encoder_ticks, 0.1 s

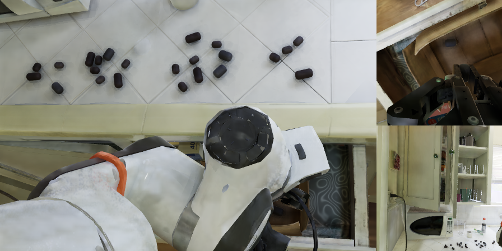R joints -19 15 -20 -148 18 162 -4, 324 -302 -68, 0 -1 -100, 78 62 0, 15. Camera 174 -311 711, 38 11 -92, -35 -90 -26
1830,2216,1817,369,2247,3895,2001,15

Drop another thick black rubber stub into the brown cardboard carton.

1825,2226,1820,379,2252,3890,1995,0
